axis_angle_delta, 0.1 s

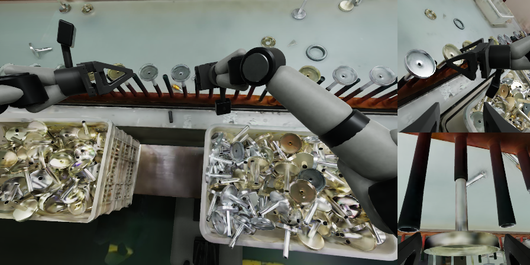R 624 -1 191, 54 20 -82, -26 96 6, 73. L 536 204 319, 46 -82 -33, -53 -55 65, 37. Base. Camera 290 -9 651, 30 8 -95, 7 -100 -7

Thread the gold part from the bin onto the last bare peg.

right position: -0.4 0.4 1.3; rotation: 0.88 0.04 0.46 0.5; gripper: 8.8
left position: 0.0 0.0 0.0; rotation: -0.02 0.90 -0.43 0.1; gripper: 3.8
